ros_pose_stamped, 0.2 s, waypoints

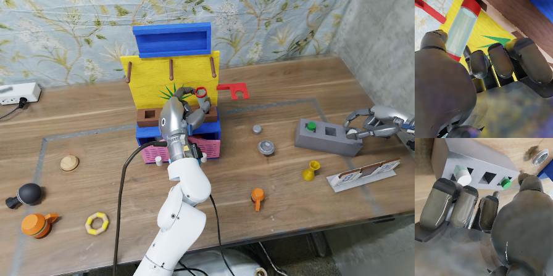R 498 -497 138, 8 66 -75, -89 38 23, 41, tips -56 -135 236, -55 -187 237, -22 -139 139, -2 -145 134, 13 -153 127. L 621 -65 252, 60 -74 -31, 78 63 0, 28, tips -52 151 217, -53 192 218, -21 150 135, -3 156 126, 14 163 110. Camera 108 26 793, 57 -12 -82, -20 -98 0
right_pose: {position: {x: 0.4977, y: -0.4971, z: 0.1375}, orientation: {x: -0.482, y: 0.801, z: 0.279, w: 0.220}}
right_gripper: {position: 0.0410}
right_thumb: {thumb_x: -0.0561, thumb_y: -0.1347, thumb_z: 0.2364}
right_index: {index_x: -0.0547, index_y: -0.1871, index_z: 0.2373}
right_middle: {middle_x: -0.0216, middle_y: -0.1395, middle_z: 0.1395}
right_ring: {ring_x: -0.0019, ring_y: -0.1447, ring_z: 0.1335}
right_little: {little_x: 0.0127, little_y: -0.1533, little_z: 0.1265}
left_pose: {position: {x: 0.6215, y: -0.0646, z: 0.2524}, orientation: {x: 0.349, y: 0.730, z: -0.254, w: 0.530}}
left_gripper: {position: 0.0282}
left_thumb: {thumb_x: -0.0521, thumb_y: 0.1513, thumb_z: 0.2174}
left_index: {index_x: -0.0531, index_y: 0.1918, index_z: 0.2183}
left_middle: {middle_x: -0.0206, middle_y: 0.1505, middle_z: 0.1353}
left_ring: {ring_x: -0.0029, ring_y: 0.1564, ring_z: 0.1255}
left_little: {little_x: 0.0142, little_y: 0.1634, little_z: 0.1100}

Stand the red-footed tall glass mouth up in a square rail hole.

right_pose: {position: {x: 0.5040, y: -0.5262, z: 0.1322}, orientation: {x: -0.496, y: 0.810, z: 0.223, w: 0.218}}
right_gripper: {position: 0.0440}
right_index: {index_x: -0.0544, index_y: -0.1863, index_z: 0.2371}
left_pose: {position: {x: 0.6214, y: -0.0646, z: 0.2523}, orientation: {x: 0.349, y: 0.730, z: -0.253, w: 0.530}}
left_gripper: {position: 0.0000}
left_index: {index_x: -0.0530, index_y: 0.1917, index_z: 0.2183}
